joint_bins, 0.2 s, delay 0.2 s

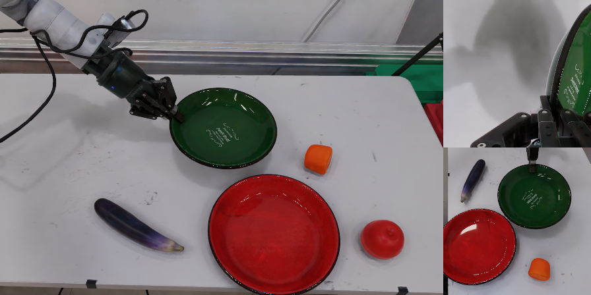R joints -147 -27 -9 -88 -52 -76 42, 536 142 108, 22 -67 -71, 23 -67 70, 8. Camera 141 -191 627, 55 31 -77, 48 -88 -1

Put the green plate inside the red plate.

125 116 130 120 134 131 126 0
